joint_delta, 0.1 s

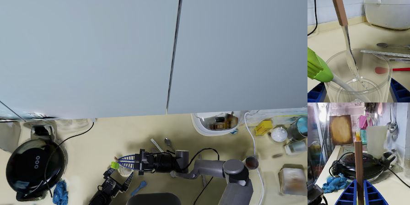R joints -61 -48 89 -94 143 37 112, 329 110 226, 10 99 7, 99 -9 -5, 9. L joints 25 19 -12 -103 -53 -31 34, 321 105 80, 78 -61 -11, -62 -79 0, 80. Camera 70 -25 1315, 46 -3 -89, -6 -100 0

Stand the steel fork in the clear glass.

R505510505516504508498491 L500500500500500500500493
